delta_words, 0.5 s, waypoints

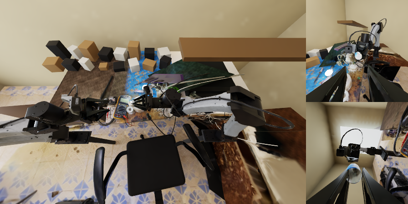R -93 406 201, -99 -11 -6, -11 99 11, 28. L -211 373 170, 95 -1 33, 33 -4 -94, 46. Camera 657, 1 89 45, 100 -1 0

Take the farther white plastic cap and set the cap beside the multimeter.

R left 31 up 17 near 4 tipnear 15 cw 3 tipleft 10 close 28 L right 0 open 1
